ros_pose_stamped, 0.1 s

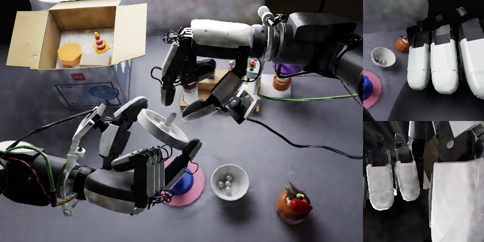R 415 39 235, -85 53 0, -50 -80 -34, 18, tips 40 93 67, 43 49 71, 22 73 5, 37 71 -9, 48 71 -25. L 393 56 216, 76 -59 -27, -63 -77 -11, 81, tips 40 -126 73, 41 -19 78, 22 -72 11, 34 -72 -3, 47 -70 -18. Camera 136 -7 712, 47 7 -88, 1 -100 -8
right_pose: {position: {x: 0.4147, y: 0.0390, z: 0.2350}, orientation: {x: -0.704, y: 0.074, z: 0.635, w: 0.310}}
right_gripper: {position: 0.0181}
right_thumb: {thumb_x: 0.0401, thumb_y: 0.0933, thumb_z: 0.0667}
right_index: {index_x: 0.0428, index_y: 0.0490, index_z: 0.0712}
right_middle: {middle_x: 0.0221, middle_y: 0.0735, middle_z: 0.0047}
right_ring: {ring_x: 0.0367, ring_y: 0.0714, ring_z: -0.0091}
right_little: {little_x: 0.0484, little_y: 0.0705, little_z: -0.0253}
left_pose: {position: {x: 0.3927, y: 0.0558, z: 0.2158}, orientation: {x: 0.739, y: -0.301, z: 0.580, w: 0.163}}
left_gripper: {position: 0.0812}
left_thumb: {thumb_x: 0.0403, thumb_y: -0.1258, thumb_z: 0.0731}
left_index: {index_x: 0.0406, index_y: -0.0189, index_z: 0.0779}
left_middle: {middle_x: 0.0219, middle_y: -0.0723, middle_z: 0.0109}
left_ring: {ring_x: 0.0345, ring_y: -0.0717, ring_z: -0.0032}
left_little: {little_x: 0.0471, little_y: -0.0701, little_z: -0.0182}

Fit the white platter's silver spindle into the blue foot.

right_pose: {position: {x: 0.4205, y: 0.0347, z: 0.2387}, orientation: {x: -0.705, y: 0.073, z: 0.633, w: 0.310}}
right_gripper: {position: 0.0247}
right_thumb: {thumb_x: 0.0401, thumb_y: 0.0928, thumb_z: 0.0666}
right_index: {index_x: 0.0428, index_y: 0.0492, index_z: 0.0712}
right_little: {little_x: 0.0483, little_y: 0.0705, little_z: -0.0254}
left_pose: {position: {x: 0.3929, y: 0.0558, z: 0.2156}, orientation: {x: 0.739, y: -0.301, z: 0.580, w: 0.162}}
left_gripper: {position: 0.0707}
left_ring: {ring_x: 0.0344, ring_y: -0.0717, ring_z: -0.0033}
